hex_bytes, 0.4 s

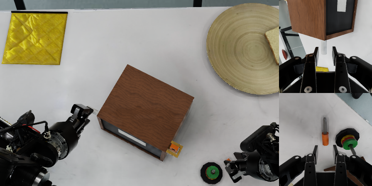R 253 1131 206, -34 91 25, -79 -14 -60, 35. L -135 1030 300, 33 71 62, -34 71 -62, 31. Camera 1175, 0 94 33, 100 0 0

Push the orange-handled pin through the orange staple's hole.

81F7F688B8008008009BA800800800800800800A32
